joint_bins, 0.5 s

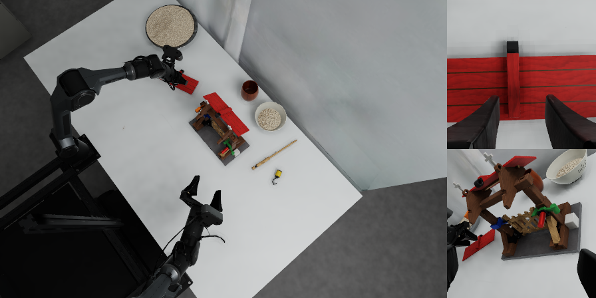R joints 14 74 -15 -30 -41 60, 295 -151 187, 79 55 -27, 25 -69 -68, 99. L joints -4 121 -86 15 43 -35, 479 306 56, 33 12 -94, 37 -93 2, 37. Camera 259 -277 1132, 16 20 -97, 77 -64 0

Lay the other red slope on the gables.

128 128 128 128 128 128 255 128 128 128 128 128 128 96
